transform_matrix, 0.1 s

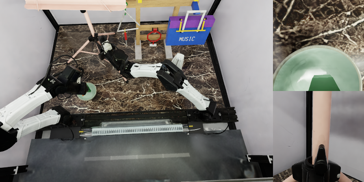R 392 194 221, 75 63 21, 64 -77 2, 19. L 163 285 93, 33 -19 -92, -16 -98 15, 24. Camera -189 -3 878, 38 -1 -92, -4 -100 -1
right matrix: -0.175 0.639 0.749 0.392 -0.125 -0.769 0.627 0.194 0.977 0.016 0.215 0.221; gripper: 0.019
left matrix: 0.930 -0.163 0.328 0.163 -0.103 -0.976 -0.193 0.285 0.352 0.146 -0.925 0.093; gripper: 0.024

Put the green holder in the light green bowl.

right matrix: -0.138 0.636 0.759 0.394 -0.055 -0.770 0.635 0.197 0.989 0.046 0.141 0.191; gripper: 0.000
left matrix: 0.926 -0.166 0.338 0.163 -0.100 -0.974 -0.202 0.283 0.363 0.154 -0.919 0.078; gripper: 0.000
